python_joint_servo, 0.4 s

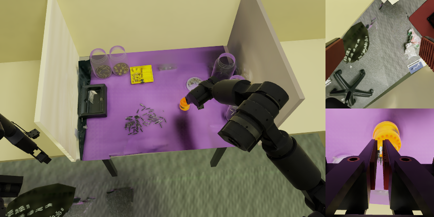R joints -127 -101 101 -94 12 -17 20, 611 -172 94, 38 9 -92, -21 98 1, 6. L joints 43 63 -94 -113 -65 142 -17, 379 452 187, 2 -4 -100, -69 -72 2, 86. Camera -13 23 1155, 49 -5 -87, -10 -100 0
right.servo_j([-2.213, -1.767, 1.764, -1.645, 0.213, -0.294, 0.356])
right.gripper.move(0.006)
left.servo_j([0.754, 1.098, -1.635, -1.964, -1.135, 2.478, -0.303])
left.gripper.move(0.086)

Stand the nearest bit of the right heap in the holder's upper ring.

right.servo_j([-2.145, -1.757, 1.772, -1.694, 0.220, -0.314, 0.353])
right.gripper.move(0.013)
